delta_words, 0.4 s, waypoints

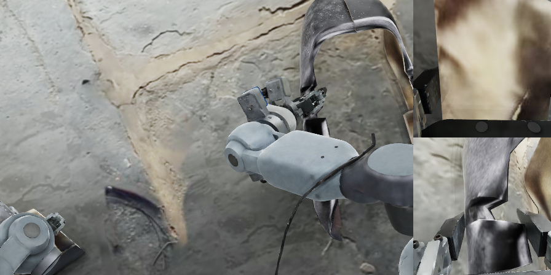R 235 1362 525, 52 61 60, 72 -69 9, 58. L -341 1350 197, -16 98 14, 65 0 76, 89. Camera 1428, 0 95 30, 100 0 0

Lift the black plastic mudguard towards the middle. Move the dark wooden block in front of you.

R right 1 up 7 near 1 tipaway 0 close 42 L right 5 up 9 tipaway 0 close 42
